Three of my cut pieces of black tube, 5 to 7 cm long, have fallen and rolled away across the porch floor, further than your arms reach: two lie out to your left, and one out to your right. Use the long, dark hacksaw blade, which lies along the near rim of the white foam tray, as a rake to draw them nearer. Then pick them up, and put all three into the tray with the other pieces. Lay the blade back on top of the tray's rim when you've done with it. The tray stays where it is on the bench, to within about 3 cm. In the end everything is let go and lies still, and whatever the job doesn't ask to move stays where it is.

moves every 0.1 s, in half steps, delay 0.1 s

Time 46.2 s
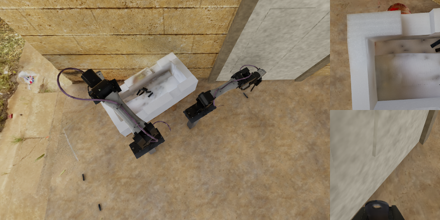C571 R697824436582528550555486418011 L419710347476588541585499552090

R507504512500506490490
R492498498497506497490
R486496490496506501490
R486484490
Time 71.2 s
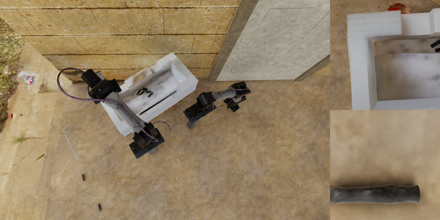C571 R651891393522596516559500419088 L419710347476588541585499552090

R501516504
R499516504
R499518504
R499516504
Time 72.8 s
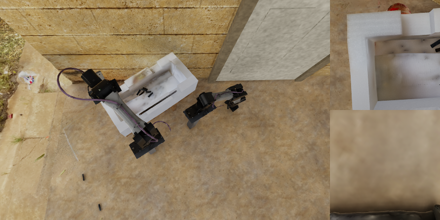C571 R653896394523596516558500418067 L419710347476588541585499552090

R492502500500500502495
R492502500500498502495
R492502500500498502506
R492502500
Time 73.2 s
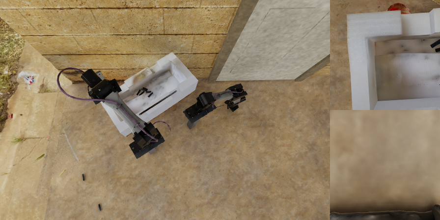C571 R653896394523596516558499418066 L419710347476588541585499552090

R492502500
R494502501
R492502498
R492502500
R492502500
R492502500
R492502498
R492502498
R494502501
R494502501
R492502500
R510468509
R529434517
R529394523497496503500
R549356534499492496500
R575366540506494485500
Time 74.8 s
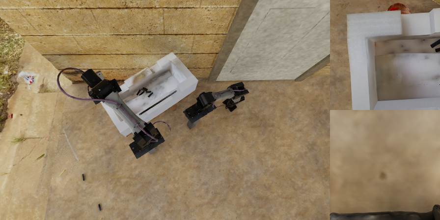C571 R645890392512599511559502419066 L419710347476588541585499552090

R559360539505488479500
R520362527505482481500
R473354516499476485500
R474350523500472482500
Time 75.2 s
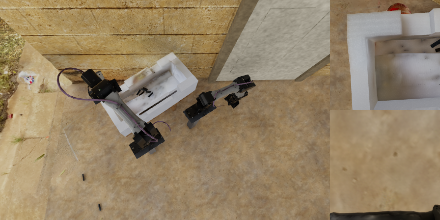C571 R639873393509599511564502423066 L419710347476588541585499552090

R494342534504472474500
R504338536505472472500
R500340533505472472500
R492346527502472474500
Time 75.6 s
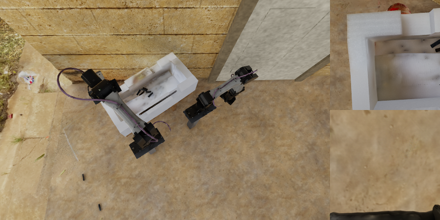C571 R626852395508599511574501433066 L419710347476588541585499552090

R480350522501472478500
R475354521499472479500
R471354520498472481500
R461356515498474483500
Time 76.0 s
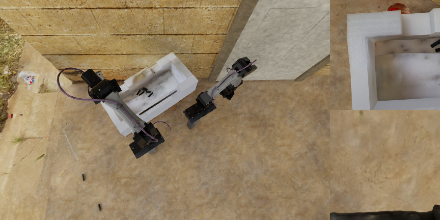C571 R616831397510599512583498444066 L419710347476588541585499552090

R453360509497474487500
R444364503495474488500
R440366502492474490500
R434366499492476492500
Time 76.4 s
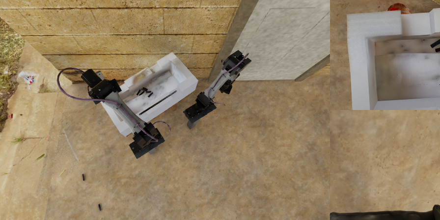C571 R604810399512598513590494457066 L419710347476588541585499552090

R430368493491476494500
R425370486488478497500
R419374479486480499500
R415376476484482498500
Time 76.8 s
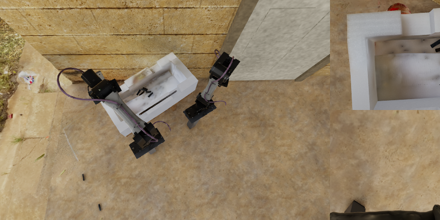C571 R591790401512598514596492472066 L419710347476588541585499552090

R419372479486482499500
R424366484486484497500
R422368481489484495500
R415372478487482495500
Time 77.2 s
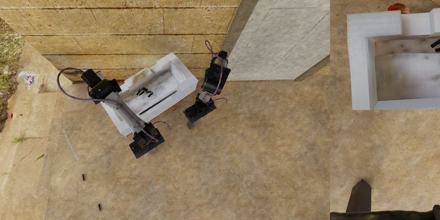C571 R576771402509599511599492487066 L419710347476588541585499552090

R402388472486478497500
R396398471488476497500
R404424471490478498500
R418442474495482497500
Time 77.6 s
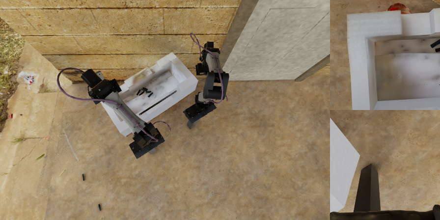C571 R556757400507600506599493508066 L419710347476588541585499552090

R428456481497486497500
R453462491503492497500
R451472501504490499500
R442480503504486501500
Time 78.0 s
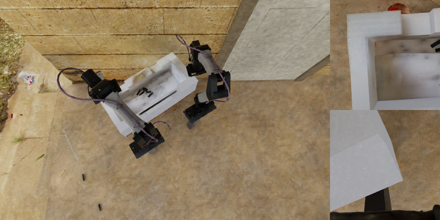C571 R544754397506600502598493519066 L419710347476588541585499552090

R425484505505480503500
R440482508507484504500
R438484510509486506500
R429488512509484506500
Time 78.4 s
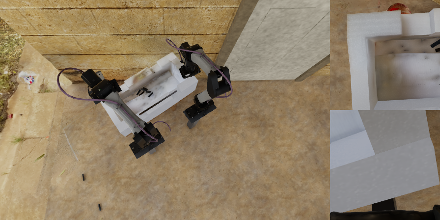C571 R534755395507600499595494532066 L419710347476588541585499552090

R415494513508478508500
R428492518510484511500
R427494520511486513500
R421498520511484513500
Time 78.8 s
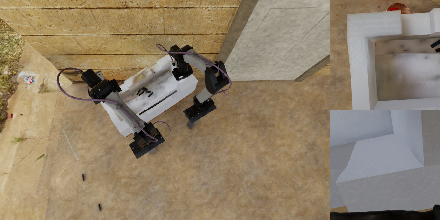C571 R523758393506600497590495543066 L419710347476588541585499552090

R407504519509478513500
R423500521511484513500
R435514522511490513500
R442528521513494513500
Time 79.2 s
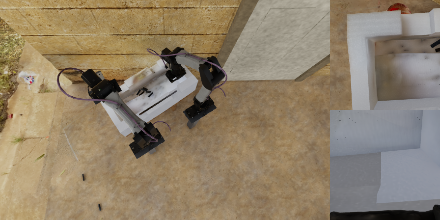C571 R512762392505600496585497553066 L419710347476588541585499552090

R437548516511492513500
R449540515510496511500
R459546515510498511500
R462552520511502513500
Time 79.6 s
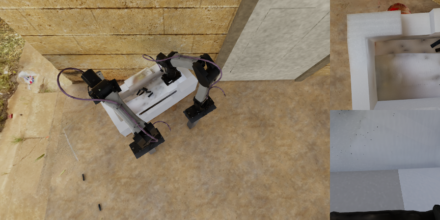C571 R505771391505600497582498557066 L419710347476588541585499552090

R465568516510502511500
R467554517510502511500
R468552523511502513500
R471546526513502513500
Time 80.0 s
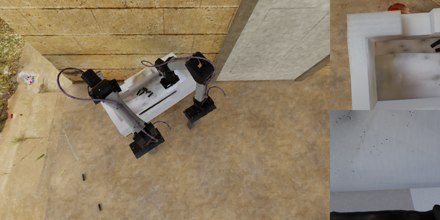C571 R504782390505600496582498557066 L419710347476588541585499552090

R476550525512502511500
R478544524512502511500
R476532525512502511500
R477518525512502511500
